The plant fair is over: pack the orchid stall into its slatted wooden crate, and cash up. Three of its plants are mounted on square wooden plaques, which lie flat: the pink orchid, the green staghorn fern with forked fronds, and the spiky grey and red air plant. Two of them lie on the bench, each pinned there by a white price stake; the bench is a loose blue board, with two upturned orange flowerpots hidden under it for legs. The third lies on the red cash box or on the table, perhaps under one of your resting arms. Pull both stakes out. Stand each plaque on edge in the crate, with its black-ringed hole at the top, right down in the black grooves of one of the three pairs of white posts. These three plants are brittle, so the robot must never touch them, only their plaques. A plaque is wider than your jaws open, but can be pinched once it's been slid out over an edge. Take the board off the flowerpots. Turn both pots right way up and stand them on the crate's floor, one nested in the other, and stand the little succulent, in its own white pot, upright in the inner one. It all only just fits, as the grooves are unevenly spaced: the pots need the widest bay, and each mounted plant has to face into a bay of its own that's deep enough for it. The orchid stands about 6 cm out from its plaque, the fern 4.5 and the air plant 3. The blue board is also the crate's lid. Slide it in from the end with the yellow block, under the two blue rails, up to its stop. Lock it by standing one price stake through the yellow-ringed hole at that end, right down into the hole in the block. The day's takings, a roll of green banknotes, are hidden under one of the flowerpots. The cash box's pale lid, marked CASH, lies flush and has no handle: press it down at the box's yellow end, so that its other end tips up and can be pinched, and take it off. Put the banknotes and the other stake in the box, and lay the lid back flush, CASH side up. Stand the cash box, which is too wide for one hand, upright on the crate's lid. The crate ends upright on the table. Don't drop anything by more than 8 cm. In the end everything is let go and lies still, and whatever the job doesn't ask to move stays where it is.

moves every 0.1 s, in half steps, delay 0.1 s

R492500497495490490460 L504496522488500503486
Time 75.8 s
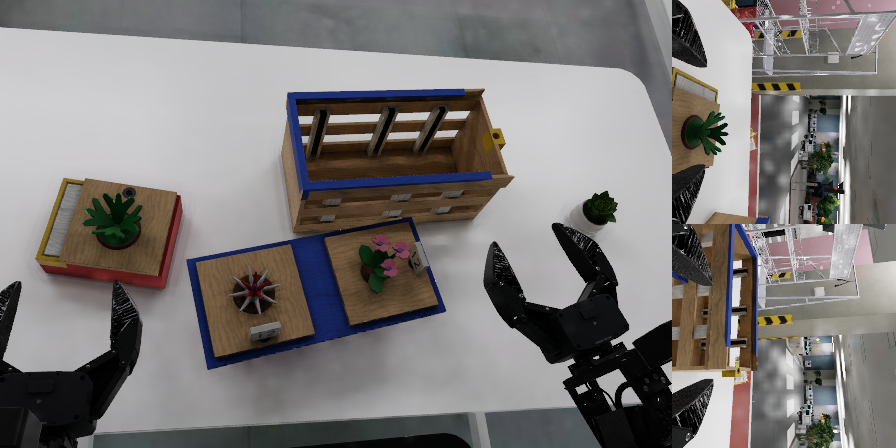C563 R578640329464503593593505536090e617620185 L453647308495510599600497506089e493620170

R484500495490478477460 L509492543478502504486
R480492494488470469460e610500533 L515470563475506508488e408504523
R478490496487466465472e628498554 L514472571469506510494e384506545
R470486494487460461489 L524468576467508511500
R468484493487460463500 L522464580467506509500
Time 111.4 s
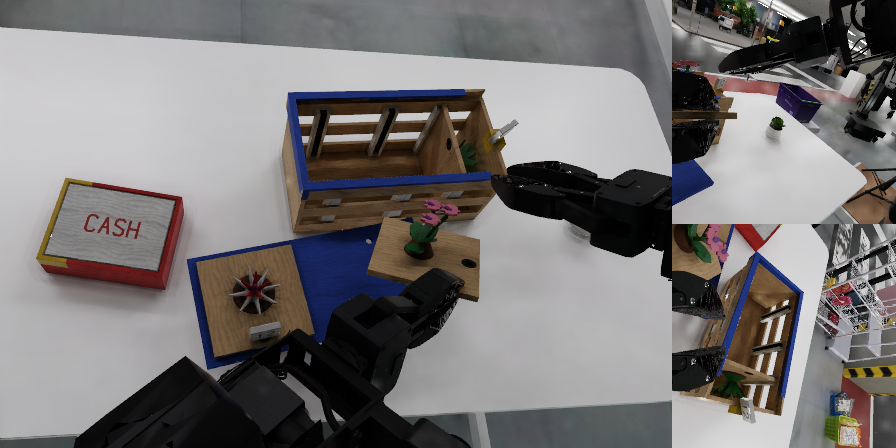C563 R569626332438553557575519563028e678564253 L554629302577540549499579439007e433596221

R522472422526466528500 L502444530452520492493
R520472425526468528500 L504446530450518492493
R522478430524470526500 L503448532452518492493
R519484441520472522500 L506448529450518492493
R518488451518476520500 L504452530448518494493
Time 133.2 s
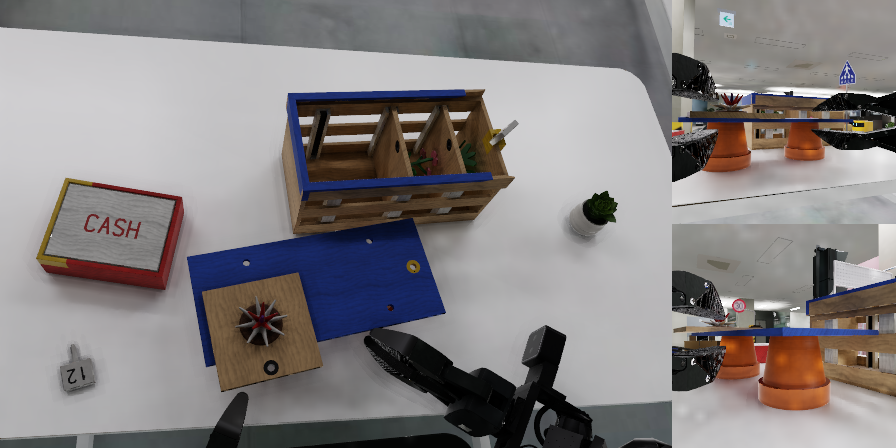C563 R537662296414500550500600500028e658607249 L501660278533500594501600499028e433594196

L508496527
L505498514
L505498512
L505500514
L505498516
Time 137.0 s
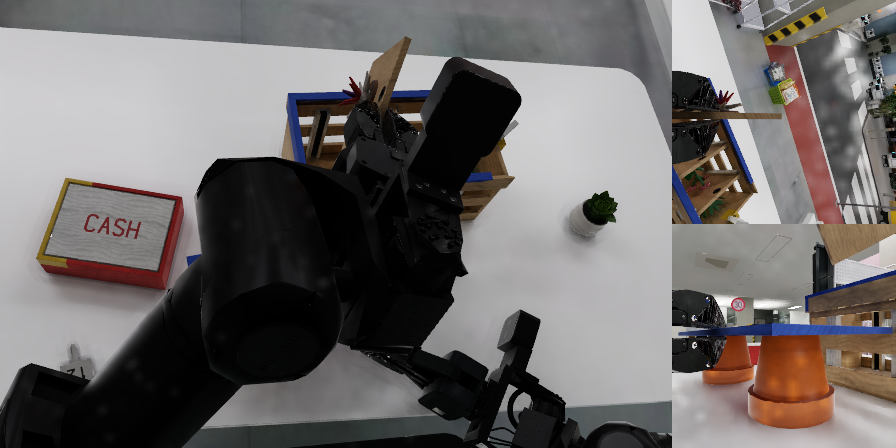C563 R529662301414501551501600499006e652610252 L530609340512547588597514480007e468614247

L432540553431430484493e413230637
L409542555436426493493e458270601
L412542549458440501493e485348559
L447536534484470505493e500434524
L488540505492494501493
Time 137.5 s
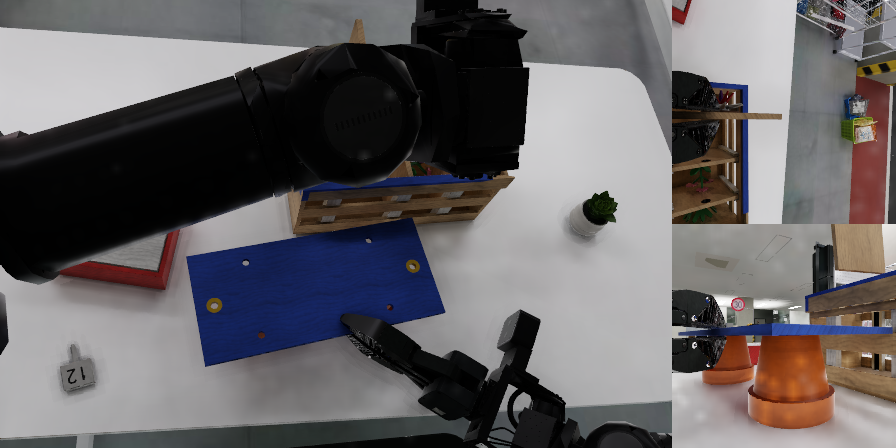C563 R529662301414501551501600499006e652610252 L525615349491576564599498515007e455575271

L500532498
L500518498
L498508500e498488502
Le498486502
hold
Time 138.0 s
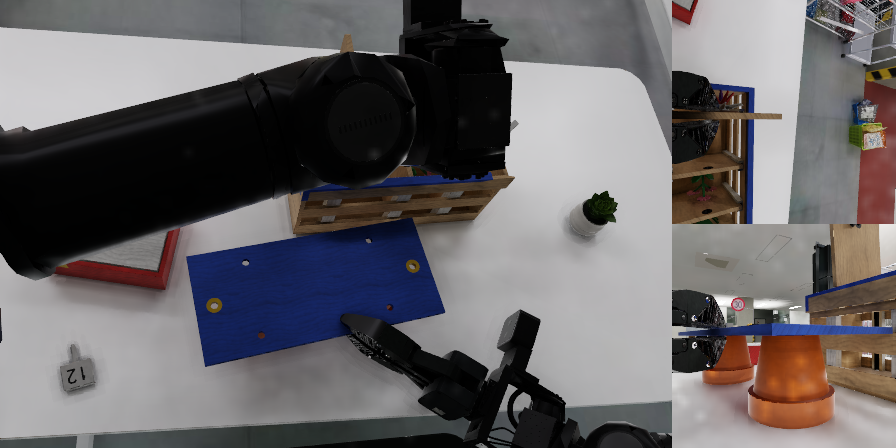C563 R529662301414501551501600499006e653610252 L524620350490577563599499516007e455573272

L500504498
hold
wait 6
R508476499 L500504500
R518452495498502502495 L498508500
R565456485491508507495 L498512500502498502493
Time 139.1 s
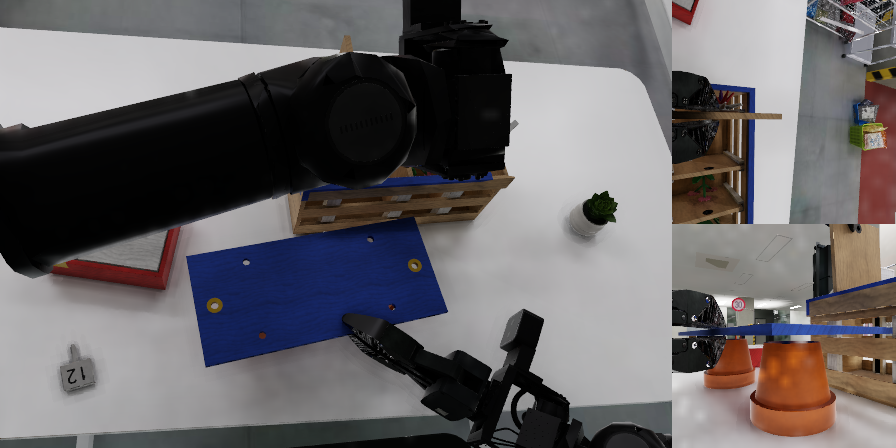C563 R530659300414501551500600499006e655608251 L524621349491578562599499516007e455572272

R607472472485512511495 L498514500e498480504
R629490464483514509495 L502514498e498472504
R627486462483514511495e573434438 L498508498
R627490462483514509495e563430441 L496508500
R629496464485514507495 L500508500
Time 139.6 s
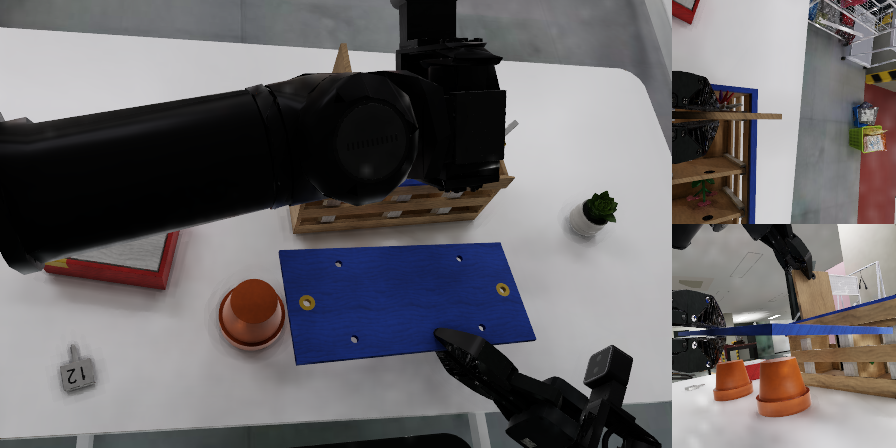C563 R560651292421499561489598486006e672593240 L524624349489577562599500517007e454569272

R627510464492514501495 L500510502e500480504
R625522464496514498495 L500510504e500476504
R615540463501512492495 L498506502
R611548465505512488495 L500508500
R601550466507510489495 L502510500
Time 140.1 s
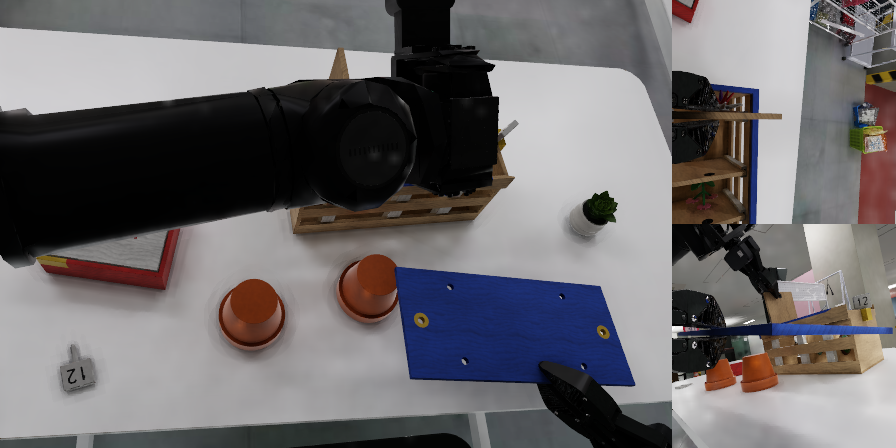C563 R590655285429499570488599488006e680581233 L524626350489577562598500517007e454566273

R595552469507510487495 L502512500e502486504
R586548473507510489495 L502508498e502480504
R578542472507508491495 L502504494
R570540476505508490495 L502506494
R566538477505508490495e496516480 L502506494
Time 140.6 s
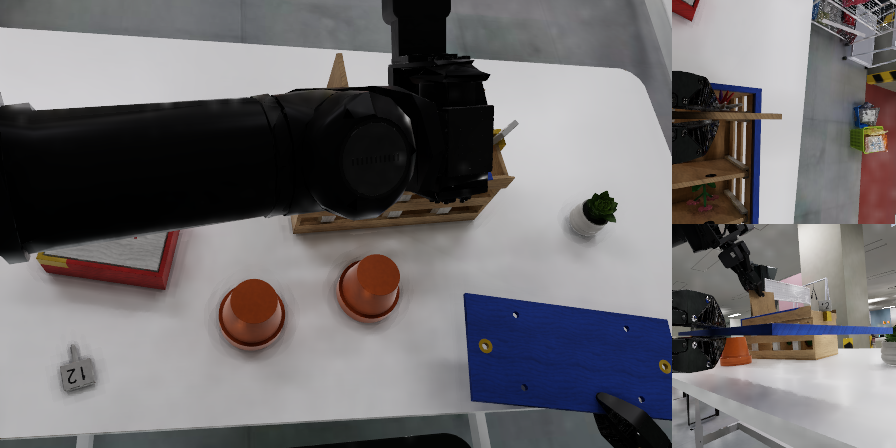C563 R610664280434500575496600496006e680582230 L524628349489577563598499518007e454565273

R552540478505506492495e492524479 L502508496e504484504
R543542483502504494495 L502510498e504480504
R525544490 L502508498
R512544495 L502506498
R504538496 L502506498498500500493
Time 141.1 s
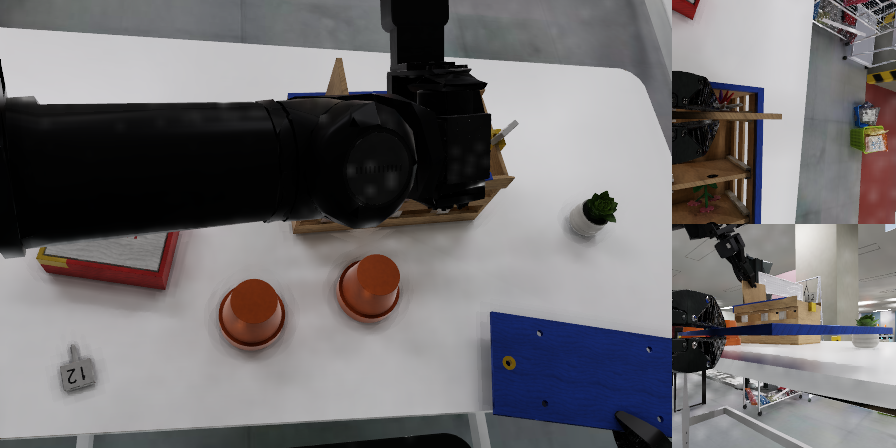C563 R621674276437501578500600499006e678588227 L524630349489577563598499517007e455562274

R504530498 L500506500
R504522500 L500506500e506480504
R502516500 L500508498498502502493e506478506
R502508500 L500504498
hold
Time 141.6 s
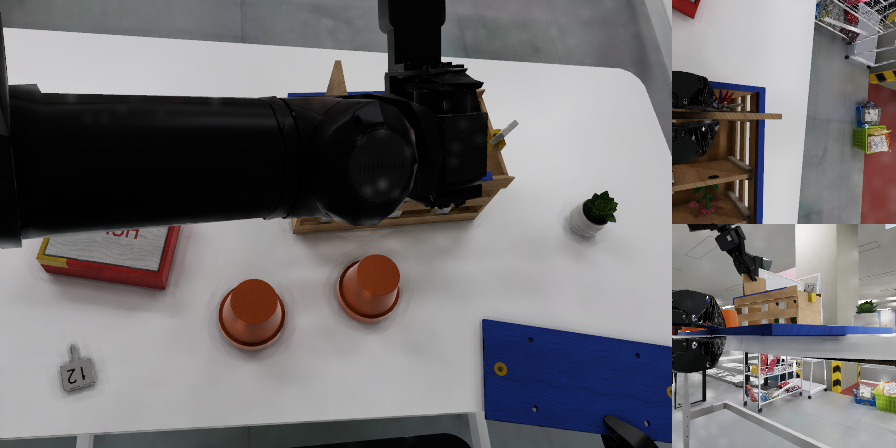C563 R621680276437501578500600499006e675594227 L524631349490578562599500517007e455560274

hold
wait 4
R500500500502500500523 L500506500498500500493
R502500498502500500523 L500510502496500500493
R520500472500500498519 L500514504494500500493
R543498443500500498509 L500514506494500500493
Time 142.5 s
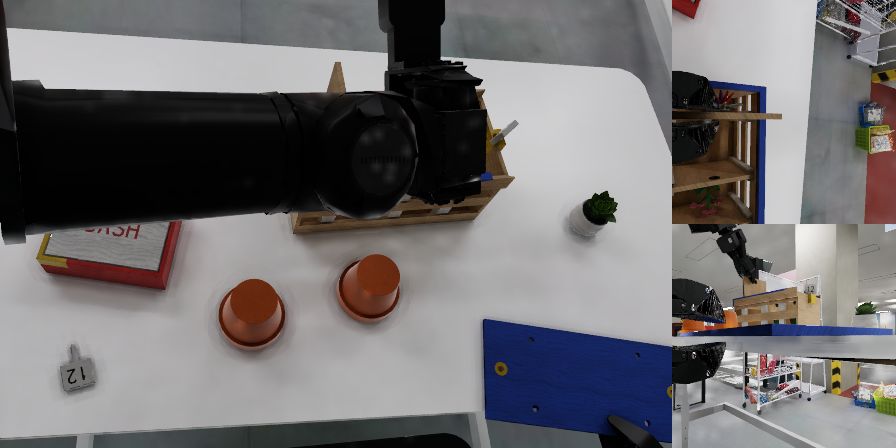C563 R621680275437499578500600500022e675594227 L524632350490579561599500517007e456560275

R522490446501500490540 L500516504
R489480467501500482540 L500516504496500498493
R468470479503498482540 L500520504e506492504
R470468478503498482536 L500522504e508494505
R458462479506500476524 L500528504
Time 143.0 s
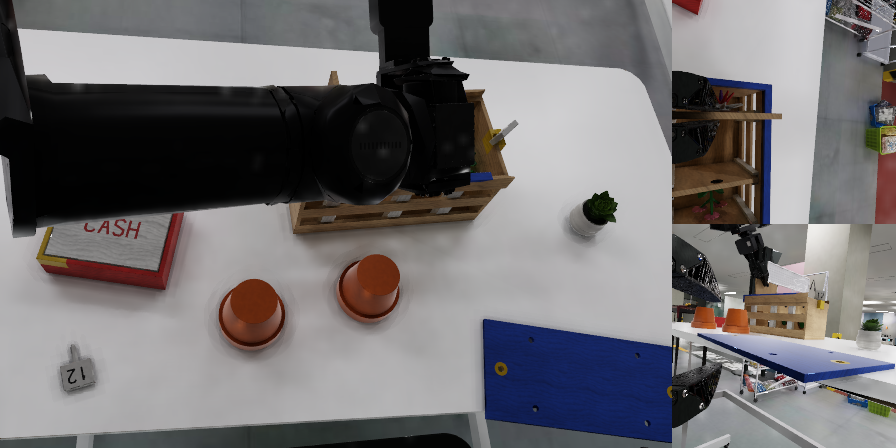C563 R621675267437505578513599504068e678589224 L524637350490581558599500517007e457560275

R443456479506500470515 L500534504
R418452493509498463506 L500534502
R407458505512496455500 L500532502
R439468505508498475500 L500518502
R436480521508500475500e491522489 L500514502
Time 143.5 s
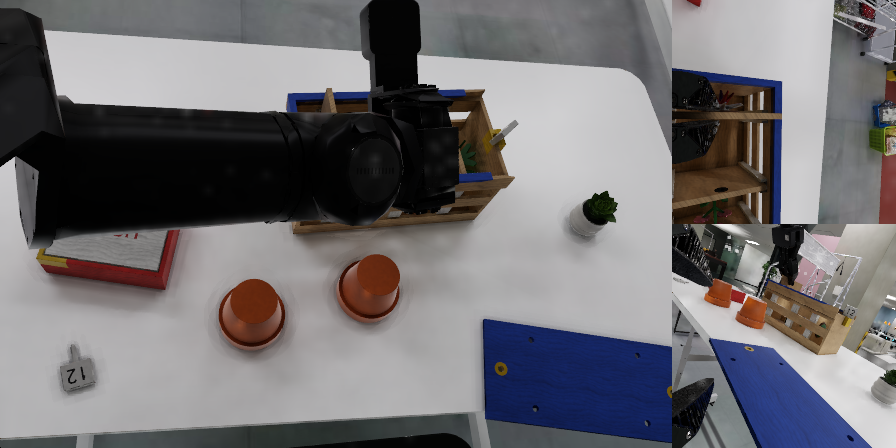C563 R603664267440518578545588514089e679586223 L523645350490581557599500517007e458563276

R414490541513498457500e483536493 L502516502
R395488558518498451500 L500520502
R392492568520498445500e473552514 L500520504
R385490579523498442500e468554522 L500518504
R385488589525500438500e464560527 L500514502
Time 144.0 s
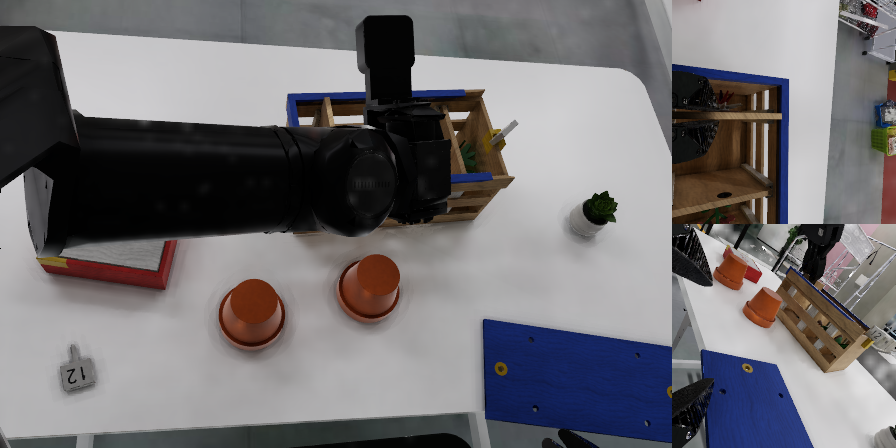C563 R583665276446533577572566522089e674594225 L523650350490582557599500517007e459565276

R382482597527500438500e453568534 L502510502
R384476599529500442500e440574543 L502510504
R393470588524500456500 L500510504
R404484569517498459500 L500508504
R415486559515498467500 L500508504
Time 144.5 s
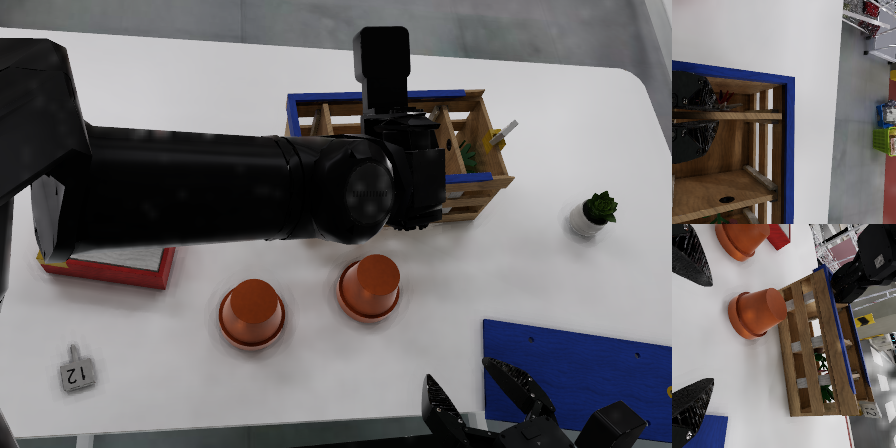C563 R559664294463542583593521531089e663608233 L523652350490582557599500517007e460567276

R426488552512498471500 L500508502
R448500546508498481500 L502508502
R462502543505500490500 L502510504
R481510533502500494500e473514506 L502510504
R488508523e484510499 L500508504
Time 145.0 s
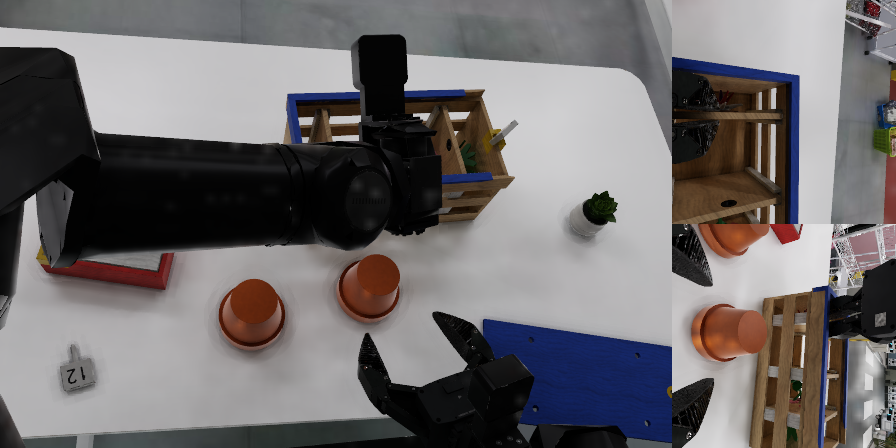C563 R544664306470542586594500533089e648617242 L523655350490582557599500517007e460568276

R499510510 L500504504
R498506502
R498502498
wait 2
R492514521 L500502502500500500514
R485524543 L500500502500500500508
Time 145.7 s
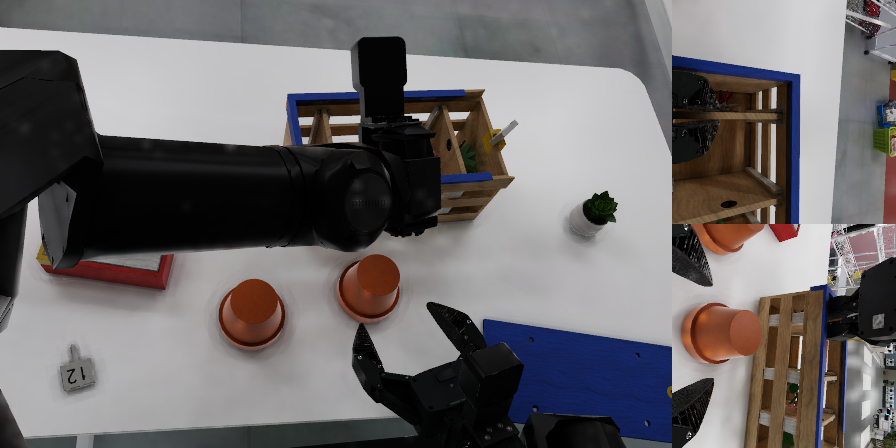C563 R543665309470542586594500533089e646618243 L523655351490581557599500517007e460568276

R484524555 L500482494500500500506
R486520549 L505466488
R489514535 L505464490
R495504518500502500462 L502466496
R498500506500500500462 L500468498
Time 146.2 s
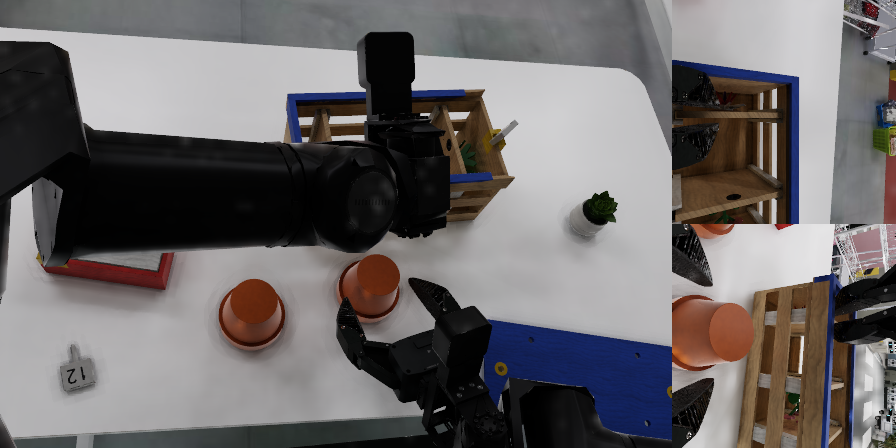C563 R540670319470542586594500533087e641620246 L524651348490582557599500517014e459566276

R500500502500500500466 L500470502
R502500502500500500478 L500476500
R502500502500500500484 L500478500
R502502502500500500484 L502478500
R502502502500500498484 L502478502
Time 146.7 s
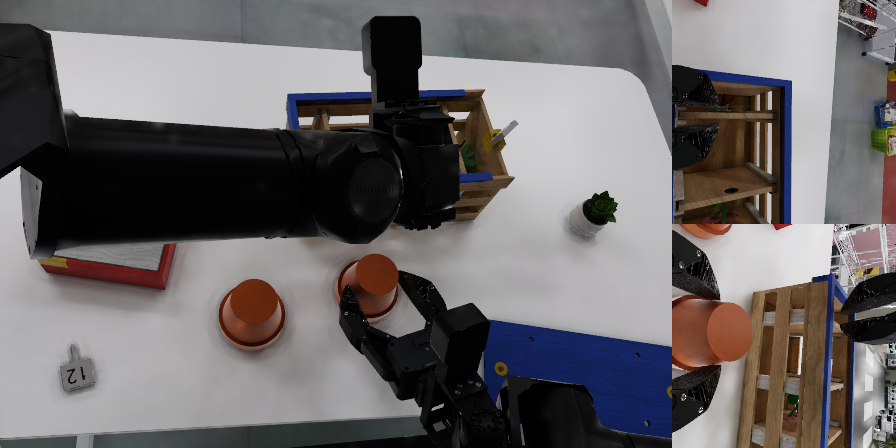C563 R539670319470542586594501533067e641620246 L524646348490581557599500517014e458564276

L500480502
L500484500
L500490500
L500494502
L498494502
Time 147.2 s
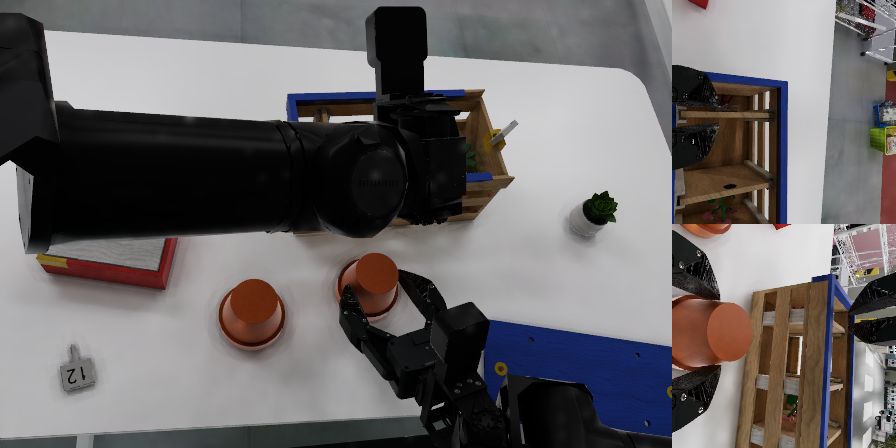C563 R539670319470542586594500533067e641620246 L524643348490581557599500517014e458562276

L498494502
hold
hold
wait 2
R500474500 L505480490502508498511
R500446500 L509458483504516494511
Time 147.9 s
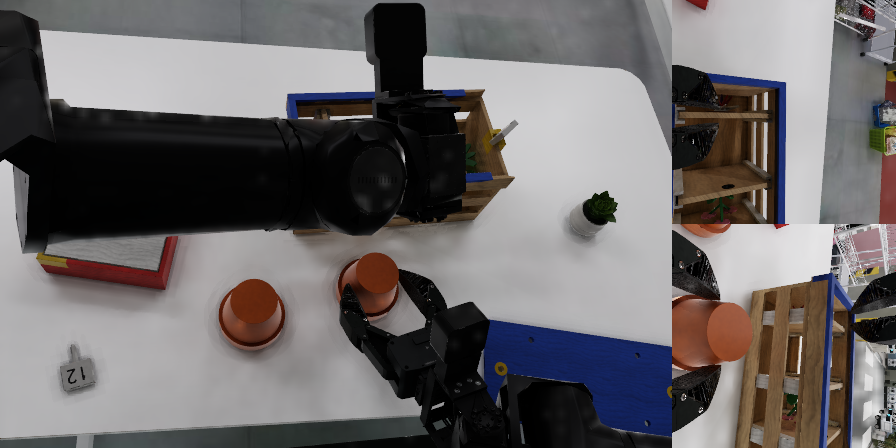C563 R540670319471543585594499533067e641620246 L524642347492581557599500515016e455561274

R498436504501500510490 L512442481507522493509
R498442506503500518490 L510436479509524493500
R502454502502500520490 L512430475511526491500
R502454498500498522490 L512426473511528489500
R504448498499498540490 L513430469511532489500
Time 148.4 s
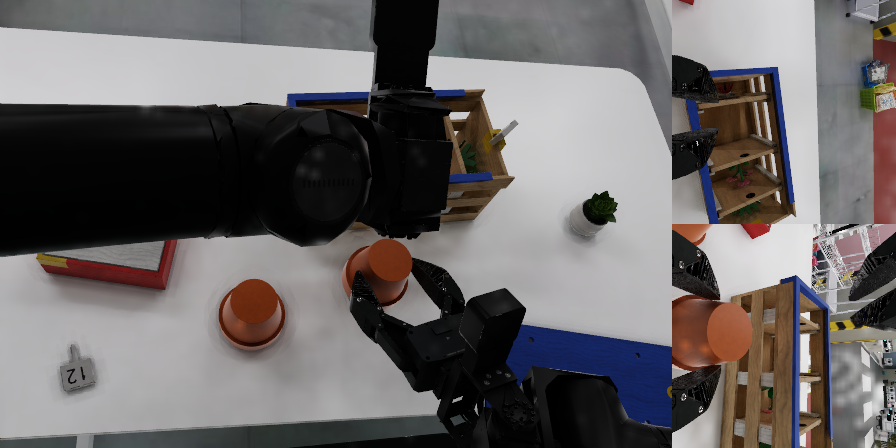C563 R540657319465539585594511533067e646617245 L528626339512578561599491491025e445555265

R508442501500500556490e538492451 L513434469511532491500e452492446
R516450497498500556490e533496444 L513444467511532491500e456500448
R516452497498498556490 L515450469513532487500
R518450499498500556490 L511460467511532489500
R518450499498500556490 L511464467511532491500
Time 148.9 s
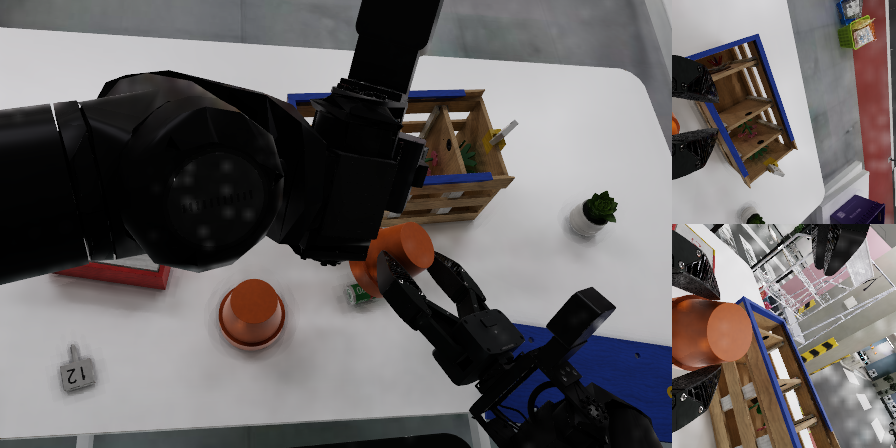C563 R543643319449518584575557534067e653616236 L532613330539570560590483460025e434553252

R514448497499500558490 L513464467511532489500
R516448499499500558490 L513466467511532489500
R514448497497498558490 L511468467511532491500
R516446499499500558490 L511470467511532491500
R514444499499500558490e481516466 L509470467511530489500
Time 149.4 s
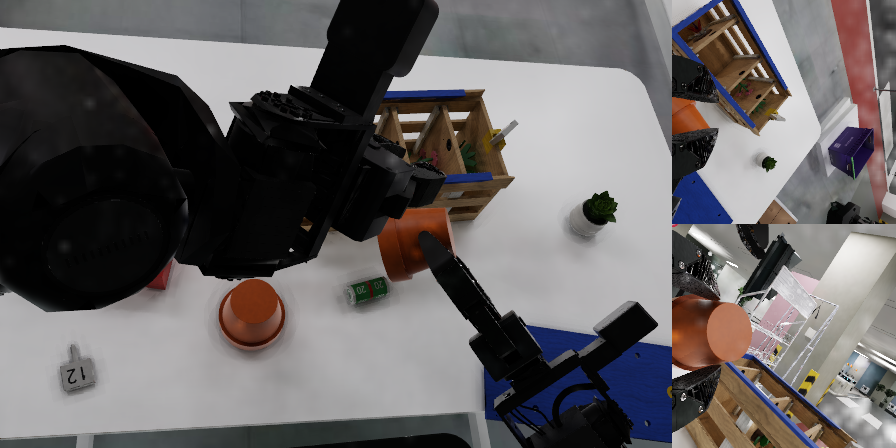C563 R546632319445493583539586533067e653617229 L536606321561561550574479436025e428553242

R514444499497500558490e479516466 L509470467511530491500
R518440501497502558490 L511474469511530491500
R518438501499502558490 L510474471509528491500
R518440499499500560490 L508478473507524493500
R518440499499500558490 L506478476509524493500
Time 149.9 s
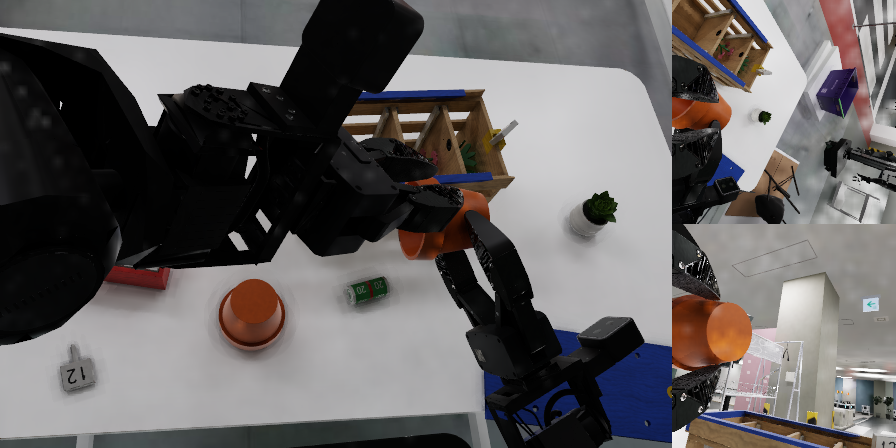C563 R550617318456466583484594530067e647621223 L540598310580550533548479415025e425554234

R518442501500502556490 L506480480509522493500
R518444501500502554490 L505484482506518494500
R516452501500500546490 L505488484504516496500
R516456501501500542490e468514475 L503490488504514496500
R514464501501502534490e470512476 L503492490504510496500e498512498
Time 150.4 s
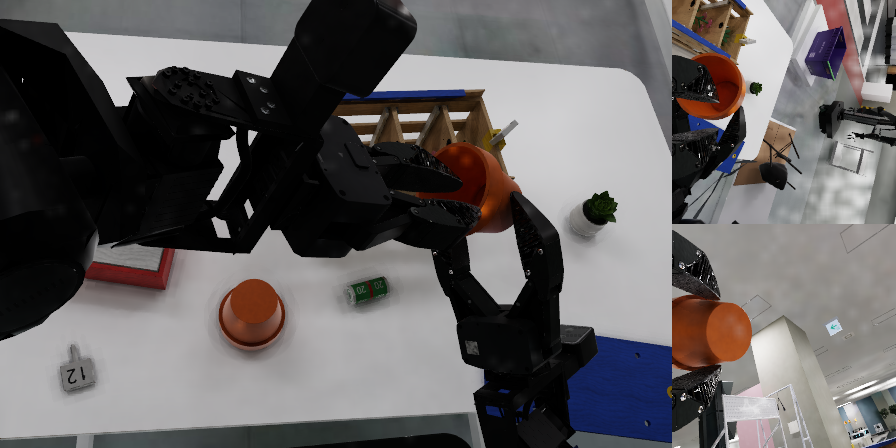C563 R552605318474451583443577528067e640624219 L542593305588544521531481407025e424554232

R514472501500504526490 L503492492504510496500e498512498
R510480501501502518490 L503494492504508498500
R508482499501502514490 L500496496504506498500
R508488501501502508490
R506492500
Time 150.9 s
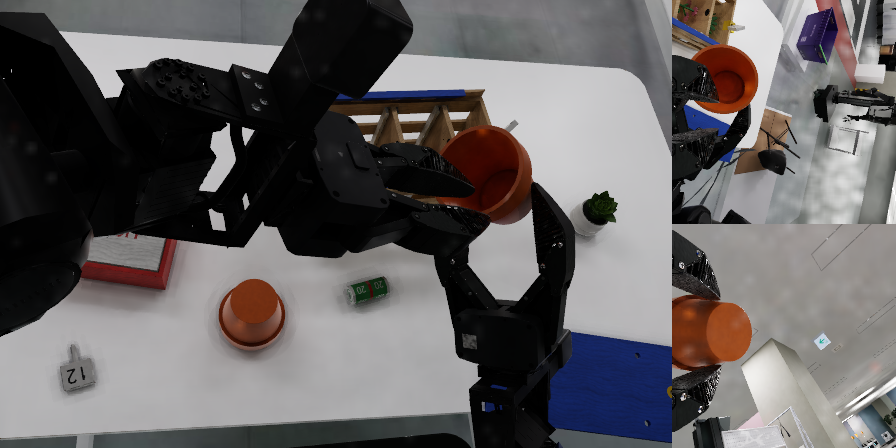C563 R554602318482448584432568528067e636626216 L543591302590541516525483405025e424556232

R506494500 L498504504
R504494500 L498502504
R504494500
R504496500
R504496500
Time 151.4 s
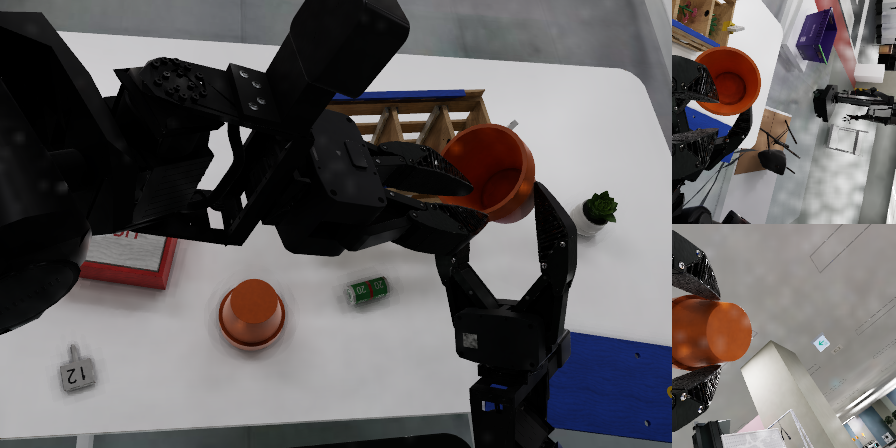C563 R554601318483448584432568528067e636626216 L543591303590541516525483405025e424556232

hold
hold
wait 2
L514506503
L524512506
L526512502
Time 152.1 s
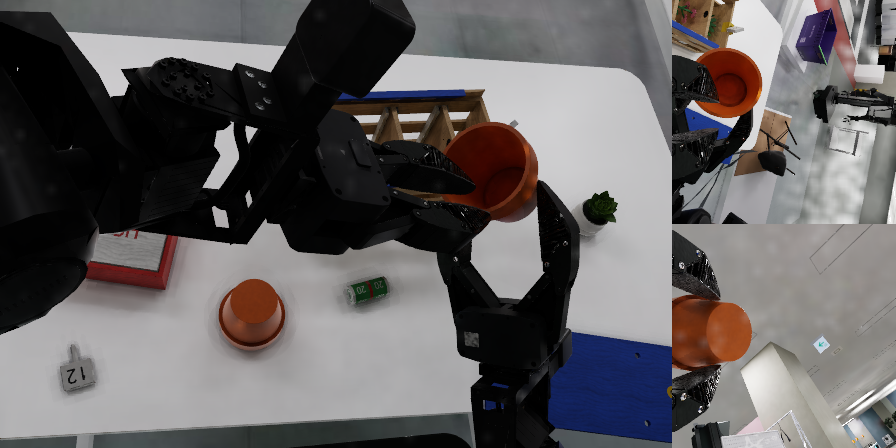C563 R554601318483448584432567529067e636626216 L544592303590541517525484405025e424556233

L514508501
L512504501
L512506505
L514506503500498500500
L514506503
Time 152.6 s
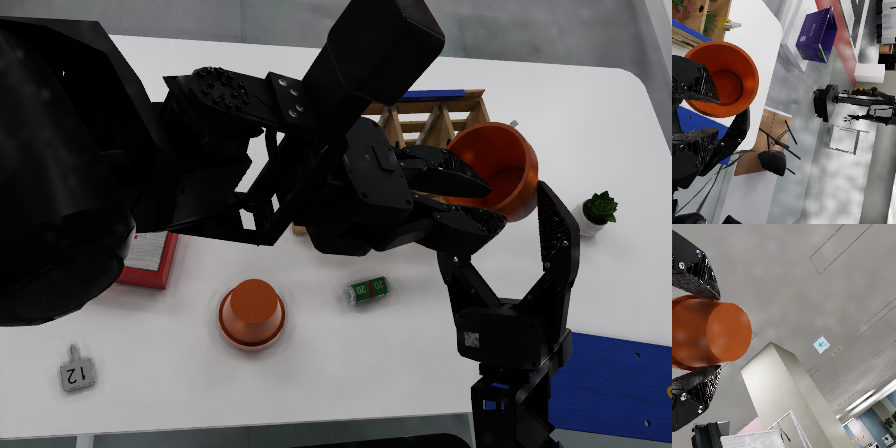C563 R554601318483448584432567529067e636626216 L548594305589541518526484405025e426556237

L516506499
L514504497
L508502499500500498474
L504500498500500498474
L502502498498500500482
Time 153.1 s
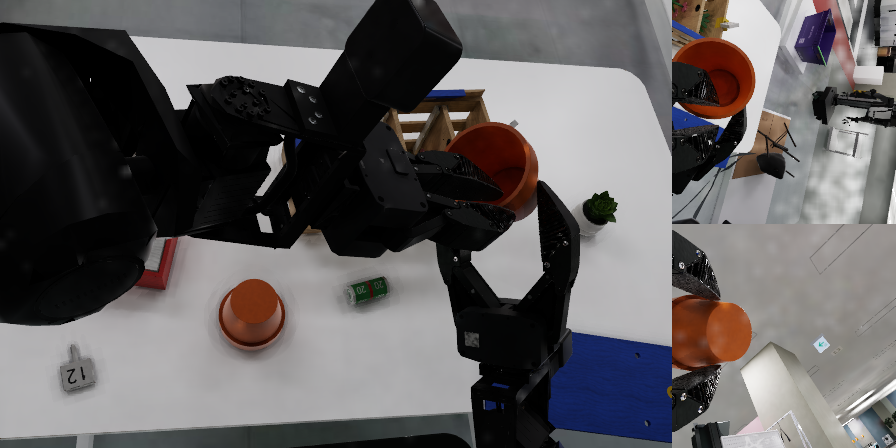C563 R554601318483448584432567529067e636626216 L550595305590541518526484405012e426557239

L502502500500500500494
L500502500500500500494
L500500500500500500494
R498500498500500500522
R498500498500500500522
R504518470500500500519
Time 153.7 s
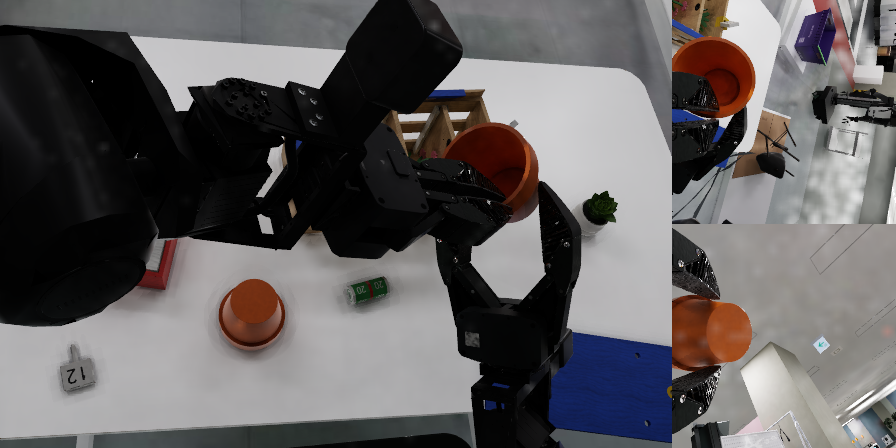C563 R554601318484447583432567529078e637626215 L550595305590541517526484405006e427557239

R510538445498500500510
R499558438501496486500
R488562445508496473500
R474560468515494459500 L497508516499502508494
R465556485520492451500 L491518531499504516494
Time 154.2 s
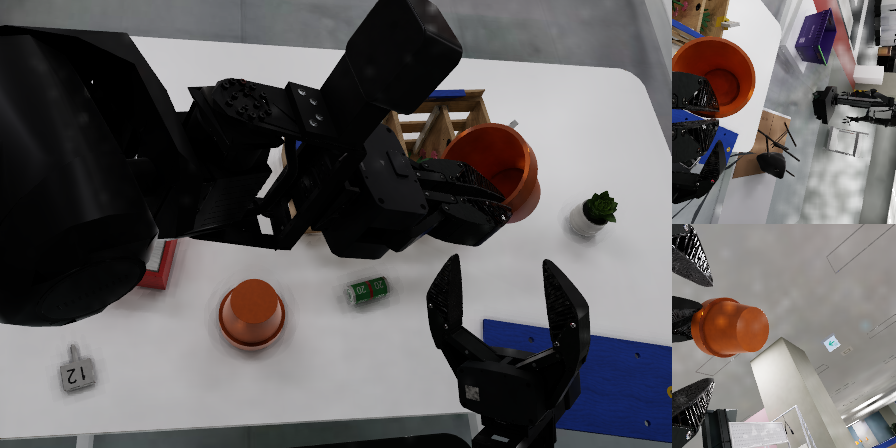C563 R553612305473445579443575533089e641623213 L550597306589543517526484405006e428556241

R464550497524492448500 L489518543498506520494
R462550497522492448500e514496523 L486518545500506520494
R462550497522492448500e513494519 L486520553500508522494
R466550499522494448500 L484526555498508526494
R468550501524494448500 L483528561500508526494
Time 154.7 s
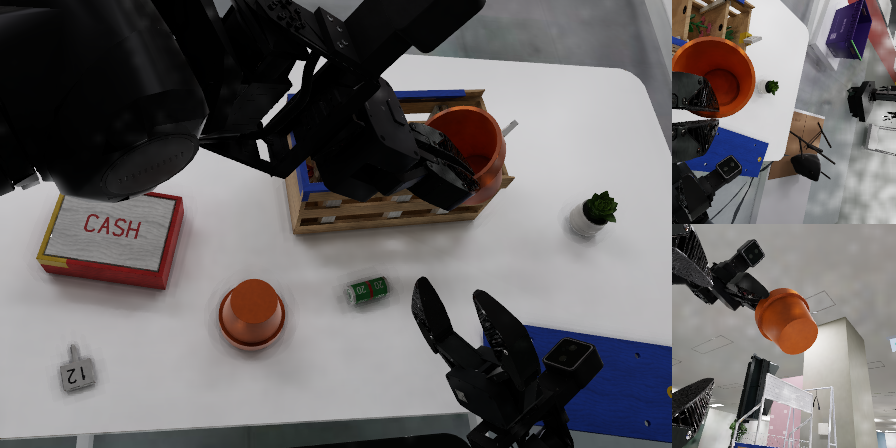C563 R543623304442450564480585548089e646622219 L546603317579561510522487403006e435551253

R466550497522492450500 L483528559500508526494
R466550497522492448500 L481530559498508528494
R466548497524492448500 L483528559498508528494e556488557
R468548497524494450500 L483528559498508526494e556492553
R466550497522494450500e514488525 L488526555498508524494
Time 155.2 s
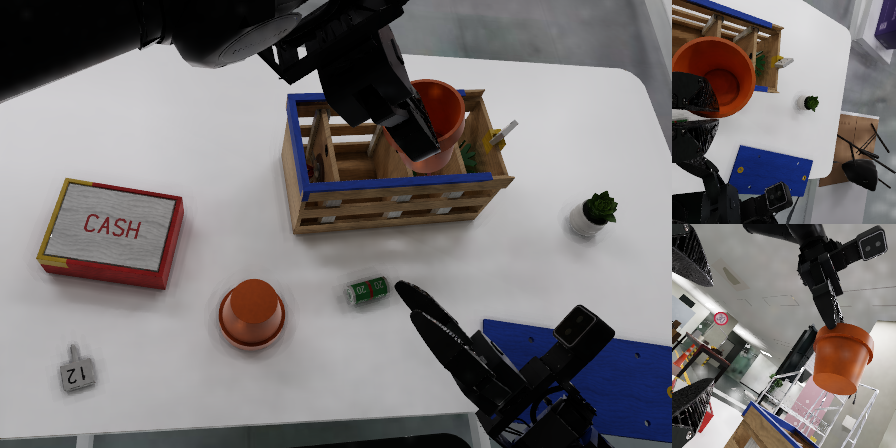C563 R535634303420469552511576564089e650619227 L541611330564577503517490402006e447546266

R466550495522492450500 L486528553498506524494
R470542500524492450500 L484526549498506524494
R468540499526492450500 L484526545498506522494
R466540497524492450500 L485524543500506520494
R466542497524492450500 L487524539501504518494
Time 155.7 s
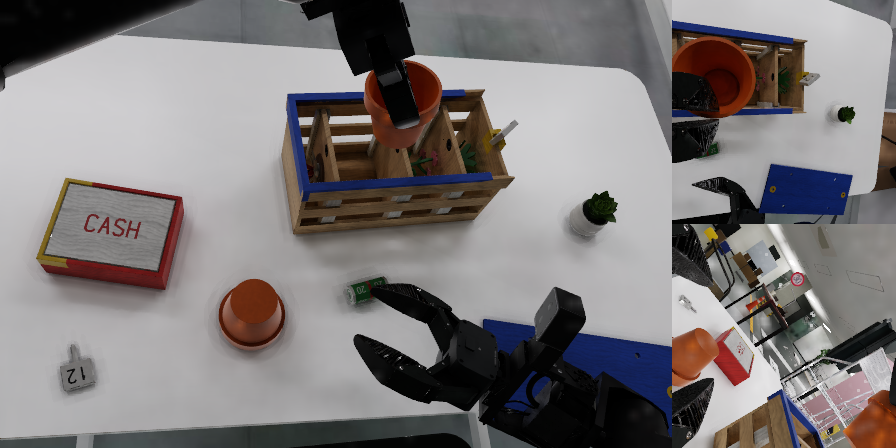C563 R525648301409501542537549579089e654615235 L538618342547588498512491401006e461543276

R466538499526492452500 L487524535499504516494
R468534499524492456500e487500531 L490524525499504512494
R468530497521492458500e480504530 L493526517499502508494
R470520502519496465500 L495528510500500506494
R472516502517496469500 L498528506
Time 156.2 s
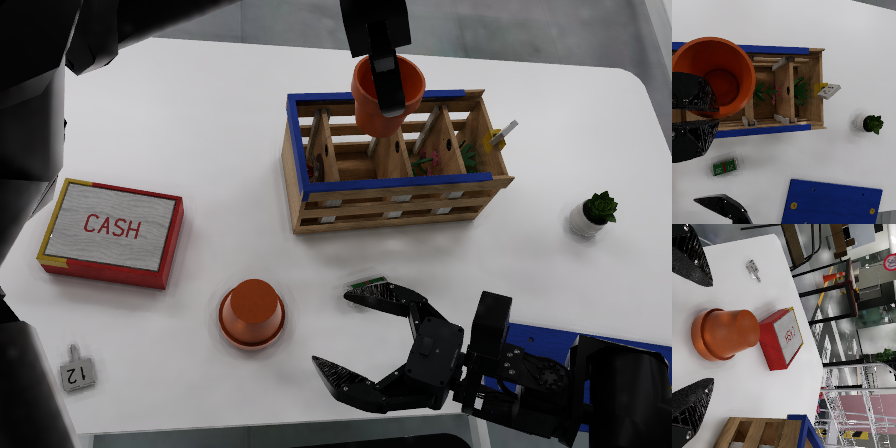C563 R517660300415534539545510589089e651615245 L536624349537593496510492401006e471544281

R468518501512496479500 L498522504
R461514509509496489500 L498516502
R471516512503498492500 L498512502
R479510512 L498512502e500518502
R489504509 L498508502e500516502
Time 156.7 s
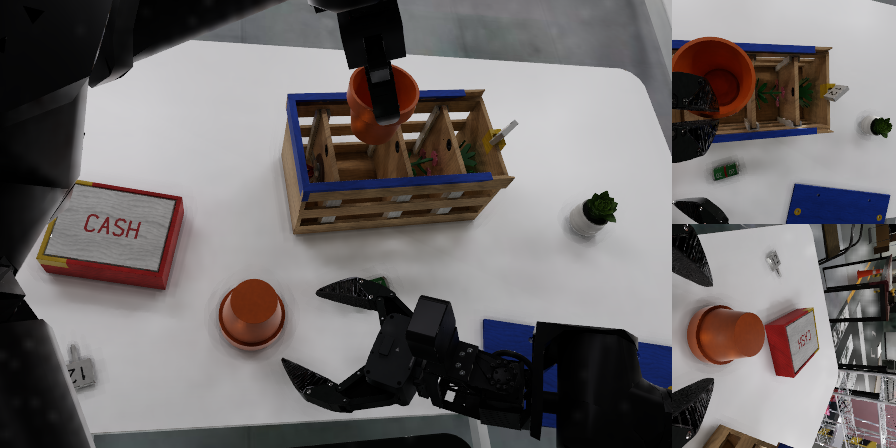C563 R510664301418542539543500590089e644617250 L535628350536593496510492401006e472546282

R498504504
R500502504
hold
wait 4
L498530500
L498560500500502500494
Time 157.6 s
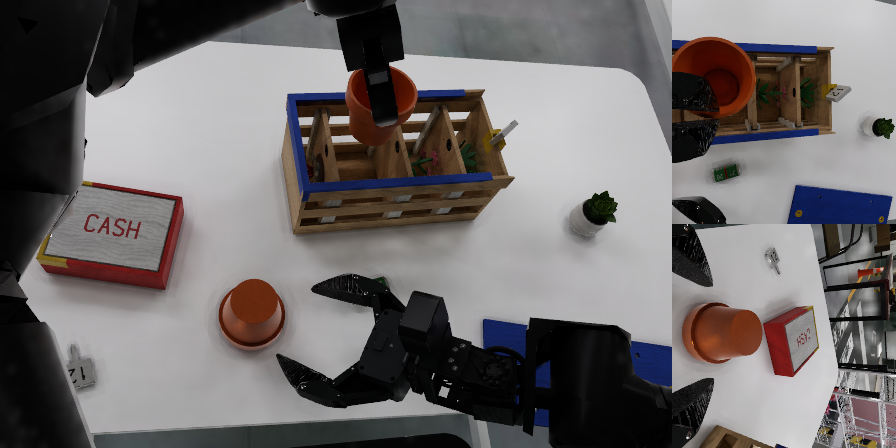C563 R509664302418542539543500590089e643617251 L535630350536593496510492401006e471548282

L496550498
L496540498
L502542502
L500548500
L500542498
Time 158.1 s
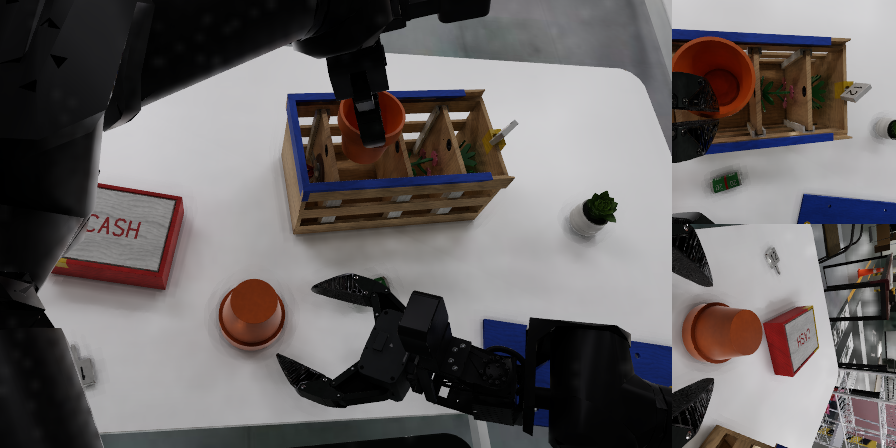C563 R509664302418542539543500590089e643617251 L535641350536593496510492401006e472554282

L502536500
L502534500
R481512509 L500544500e504534500
R465520515 L500550500e504540498
R467514511 L506540494
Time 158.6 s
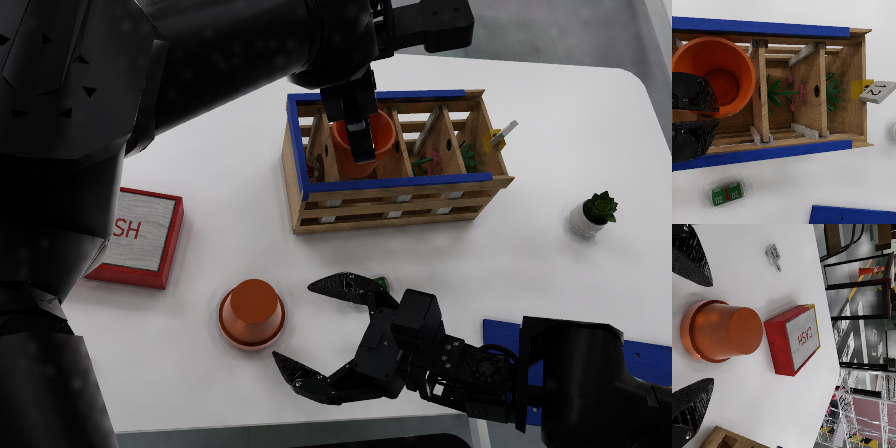C563 R506667303419542540544500590089e640618252 L534653350535593496510492401006e473561283

R473512512 L506530498
R477512510 L504526502
R479510508 L502526500
R483508507 L502522500
R486506505 L502518500
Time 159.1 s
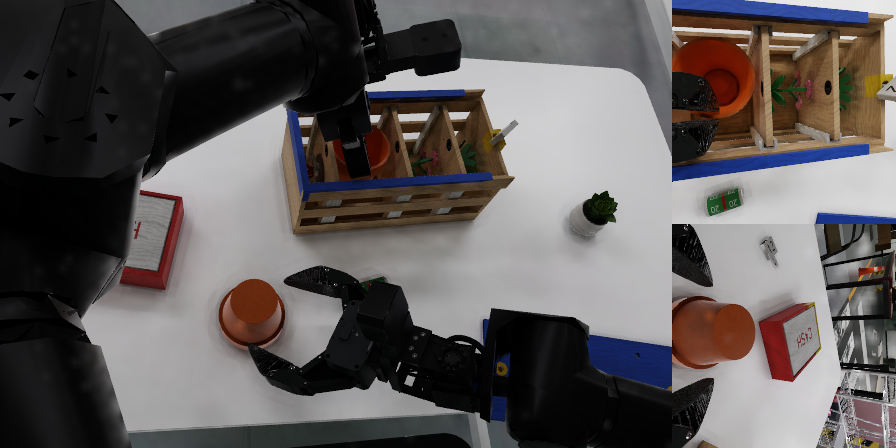C563 R500670306419542540544500590089e633620253 L535659350536593496510492401006e474566283

R486504505 L502516500
R492502503500500502462 L500516500
R496500500500500502462 L500516500
R500502498500500500466 L502514500
R498502498500500500478 L502508500
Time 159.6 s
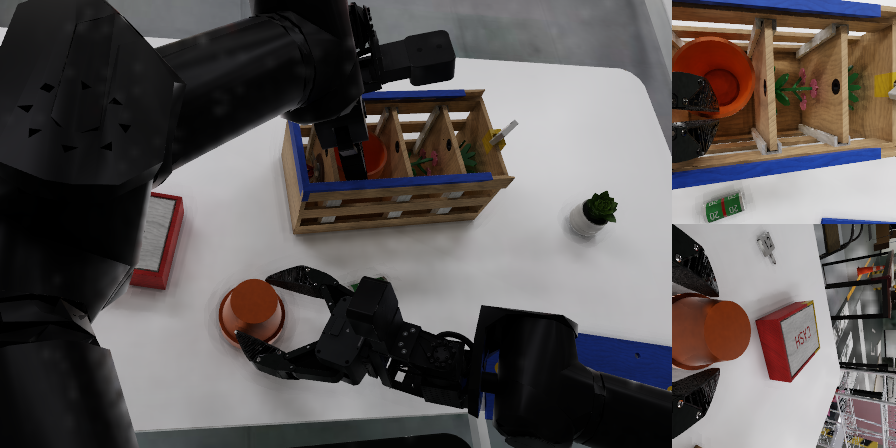C563 R499670307418542540544500590067e631621254 L535663350536593496510492401006e475568283

R500502498500500500484 L502504500
R500502496500500500484
R500502498500500500484
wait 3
R500474498 L500502500500502500514
R502446498 L500500500500502500505
R509422507518496501490 L490478499
R519418514534494499490 L484454503
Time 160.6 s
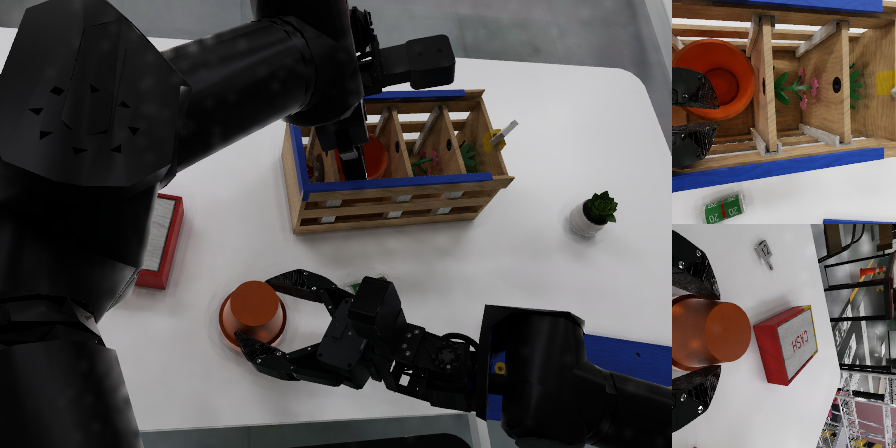C563 R499662306418541541543496590067e634619254 L535662349536593495508492401011e475566283

R532444505544492496490 L488420505
R536456501554490496490 L498400502
R544468500559490495490 L506388498
R544468498559490493490 L506388494498500496500
R542466499557490493490e541480491 L512412475493500493515e481472492
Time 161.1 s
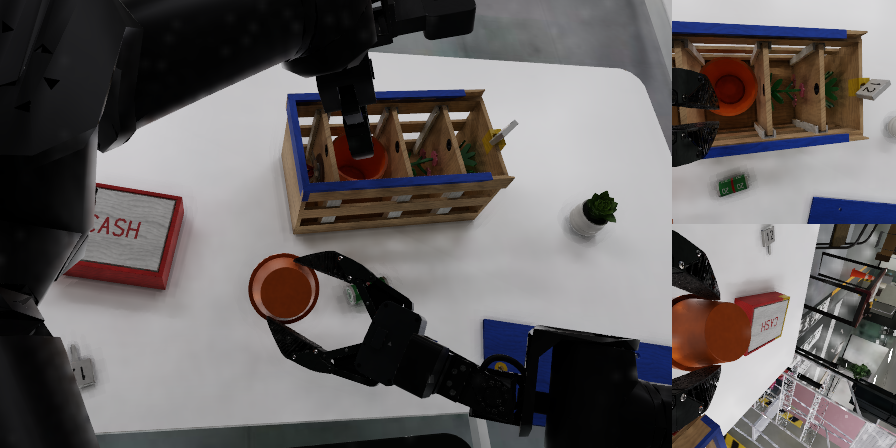C563 R509651307416522550535451580067e645613255 L533640349535593494509491401011e470557282

R540464499557490495490e537480491 L515436461489500491515e479486490
R542468499557490495490 L518450451485502489511
R544472502557490493490 L518448449483502489505
R546468506559490495490 L518448451485502489500
R544468504559490495490 L518452449485502489500
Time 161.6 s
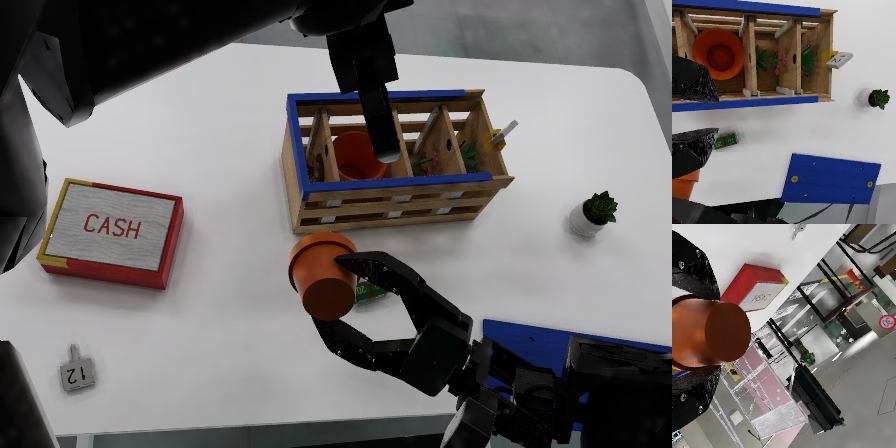C563 R518643306412502548526418551067e653608255 L536628338542589483507478403025e466552280

R544472504559490493490 L518454447483502489500
R544468504559490493490 L518454447483502489500
R544468506557492493490e522478498 L516454449485500491500
R544468506557492495490e520480498 L516454451485500491500
R544466506559490495490 L518456453485502489500
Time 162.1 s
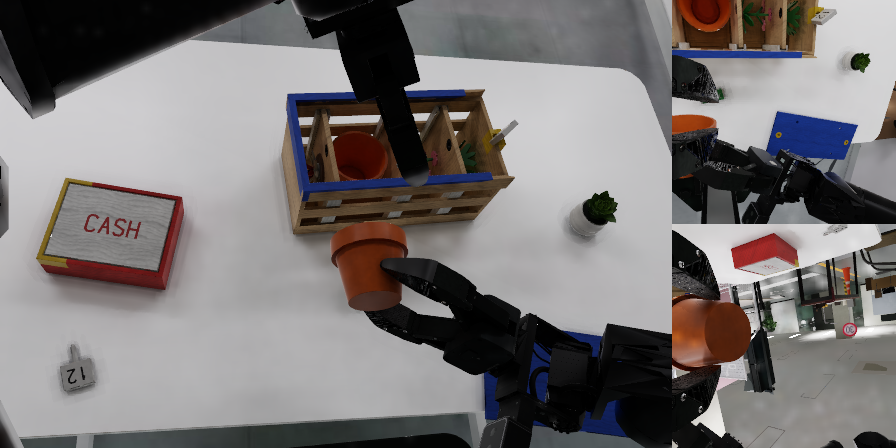C563 R529635305408484536518402503067e660601256 L540617324548582470504463407025e463549278

R544468506559490493490 L515460457487502491500e488504495
R544466506559492495490 L513464461489502491500
R544468506559492495490 L513466463491502491500
R542468505557490495490 L511470465489500493500
R542468507555492494490 L511472469491500493500
